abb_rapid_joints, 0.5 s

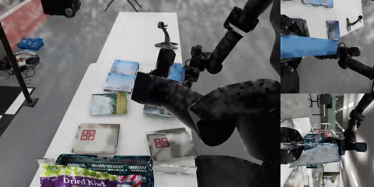R joints 3 -45 49 -62 -55 -64 57, 278 -188 160, 41 91 8, 91 -41 0, 2. L joints 107 147 82 -93 43 7 -46, 345 -91 217, -33 -73 -60, -91 41 0, 48. Camera 443 616 764, 2 -78 -63, -100 -3 0
T_ROB_R: MoveAbsJ [2.8,-45.3,48.7,-62.4,-55.5,-63.6,57.0], vmax, fine, tool0;
T_ROB_R: g_MoveTo 2.1;
T_ROB_L: MoveAbsJ [106.7,146.7,81.9,-92.8,42.6,7.2,-46.2], vmax, fine, tool0;
T_ROB_L: g_MoveTo 47.7;

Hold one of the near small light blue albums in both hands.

T_ROB_R: MoveAbsJ [3.6,-45.9,48.2,-61.1,-59.3,-64.9,61.1], vmax, fine, tool0;
T_ROB_R: g_MoveTo 17.1;
T_ROB_L: MoveAbsJ [106.8,147.3,81.7,-92.5,42.7,7.6,-46.7], vmax, fine, tool0;
T_ROB_L: g_MoveTo 30.7;
